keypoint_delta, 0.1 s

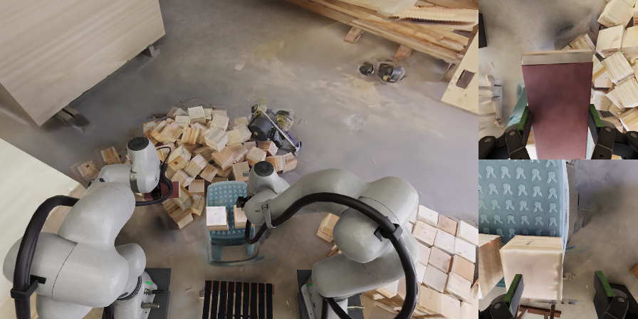R 84 1155 498, -5 100 2, 99 5 16, 90. L -310 1080 538, 0 100 0, -11 0 99, 71. Camera 1244, 2 84 54, 100 -2 0

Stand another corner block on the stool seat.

R557503510491497489496503506 L500500500504500460496500540
